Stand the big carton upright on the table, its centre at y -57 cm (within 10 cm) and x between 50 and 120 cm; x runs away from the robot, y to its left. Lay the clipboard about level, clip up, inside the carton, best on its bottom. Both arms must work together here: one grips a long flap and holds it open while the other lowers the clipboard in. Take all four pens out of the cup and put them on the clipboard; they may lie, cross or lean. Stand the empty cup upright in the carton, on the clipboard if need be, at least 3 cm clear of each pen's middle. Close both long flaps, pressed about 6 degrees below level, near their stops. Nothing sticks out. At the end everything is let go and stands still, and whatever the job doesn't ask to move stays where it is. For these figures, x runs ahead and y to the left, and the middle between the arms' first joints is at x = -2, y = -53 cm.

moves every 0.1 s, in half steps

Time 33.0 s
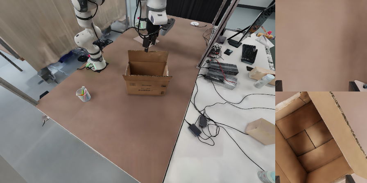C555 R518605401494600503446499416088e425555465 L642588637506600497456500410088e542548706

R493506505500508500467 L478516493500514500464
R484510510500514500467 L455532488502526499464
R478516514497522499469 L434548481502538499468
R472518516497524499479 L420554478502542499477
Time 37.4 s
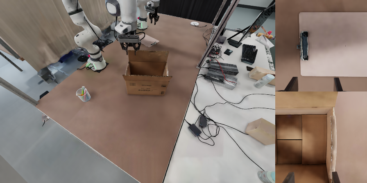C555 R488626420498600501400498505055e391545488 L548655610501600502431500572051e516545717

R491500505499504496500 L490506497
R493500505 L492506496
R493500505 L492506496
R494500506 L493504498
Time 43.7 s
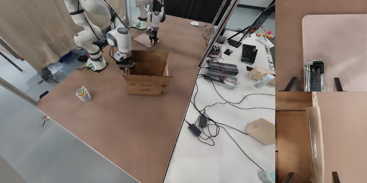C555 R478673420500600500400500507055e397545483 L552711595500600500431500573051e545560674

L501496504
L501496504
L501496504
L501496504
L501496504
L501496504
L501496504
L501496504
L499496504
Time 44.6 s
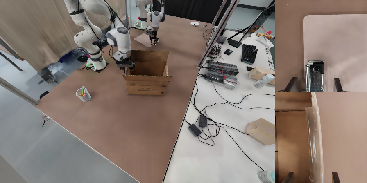C555 R477672420500600500400500506055e397545484 L552711595500600500431500573051e545560674

L499498504
L499500504
L498500505
L498500505
L499500504
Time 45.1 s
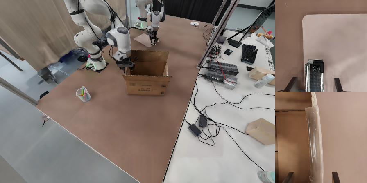C555 R477672420500600500400500506055e397545484 L552711595500600500431500573051e545560675

hold
hold
hold
hold
R502500499500500500460 L502502499500500500479
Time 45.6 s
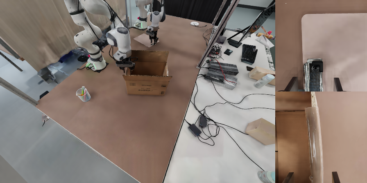C555 R477672420500600500400500507054e397545484 L552711595500600500432500573050e544560675

R502500499500500500460 L503502501500498500479
R502500499500500500460 L502504499500498500483
R502500499500500500460 L502506499500500500492
R500500500500500500467 L500508500
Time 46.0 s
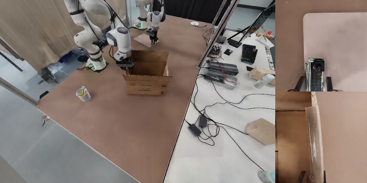C555 R477672420500600500400500507023e397545484 L552711595500600500431500573030e545560675

R500500500500500500477 L500510500
R500500500500500500486 L500512500
R500500500500500500492 L500514500
R500500500500500500492 L500514500
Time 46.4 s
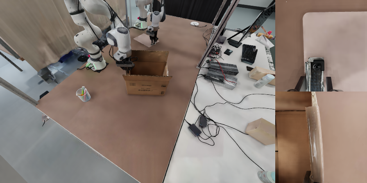C555 R477672420500600500400500507008e397545484 L552711596501600500431500573030e545560675

R500500500500500500492 L499514498
L497514499
L497512497
L497512497
L497512497
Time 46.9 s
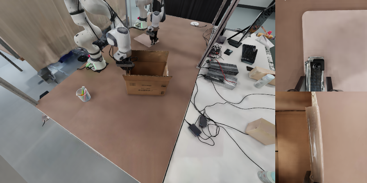C555 R477672420500600500400500507008e397545484 L552712596501600500432501573030e545560675

L497508497
L496506495
L496504495
L496504495
L496504495500498500469
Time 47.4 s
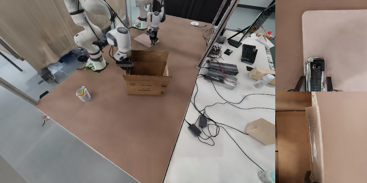C555 R477672420500600500400500507008e397545484 L552712596501600500432501573029e545560674

L496504495500498500469
L497504497500498500472
L497504497501500502474
L497504497501500502474
L497504497501500502474
L497504497
L497504497
L497504497
L497504497
L497504497
L497504497
L497504497
L497504497
R500490500 L497494497
R500478500 L497484497
R500458500 L497462497
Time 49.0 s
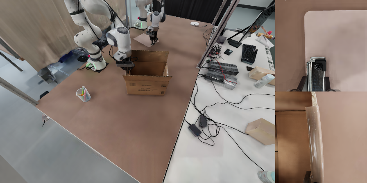C555 R477672420500600500400500507008e397545484 L552712596501600500431501573025e545560675

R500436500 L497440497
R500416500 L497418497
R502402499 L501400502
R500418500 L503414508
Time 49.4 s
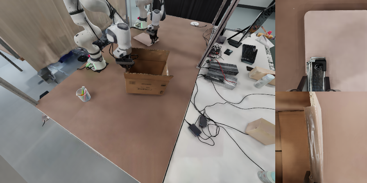C555 R477665420498600501400498507008e394545486 L552706594500600498431501572025e544558677

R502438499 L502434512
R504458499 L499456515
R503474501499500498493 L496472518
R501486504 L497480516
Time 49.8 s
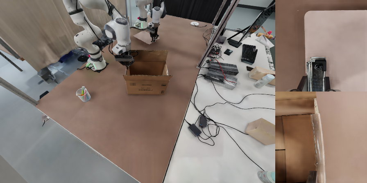C555 R478660419500600499400500507000e391545488 L552700594500600499431501572025e541555681

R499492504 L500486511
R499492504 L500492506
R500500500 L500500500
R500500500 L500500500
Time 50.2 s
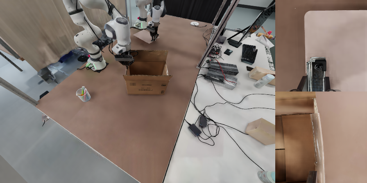C555 R477659419499600500400499507000e391545488 L552699596500600500431500573025e541554683

hold
hold
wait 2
R500502500500498500540
R501502502500498500540
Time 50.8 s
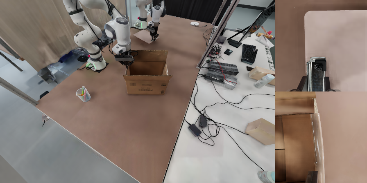C555 R477659419499600500400499507007e391545488 L552699596500600500432500573025e541554683

R501502502502496499540
R499502504501496497538
R499520504501496497529
R499536504501496497520
